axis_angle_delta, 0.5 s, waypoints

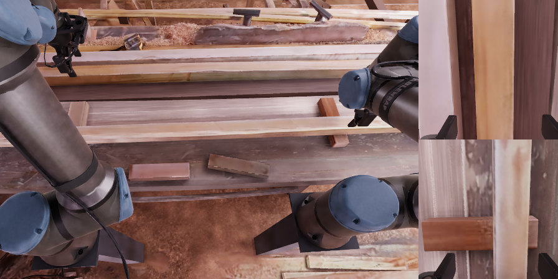R 294 -463 102, 0 0 -100, -100 1 0, 87. L 538 396 77, -1 0 -100, -100 1 1, 87. Camera -111 0 757, 45 -5 -89, -6 -100 3

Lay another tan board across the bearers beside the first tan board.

right position: 15.5 0.5 0.4; gripper: 8.7
left position: 0.4 0.0 -0.1; rotation: 0.64 -0.69 0.33 0.1; gripper: 8.8
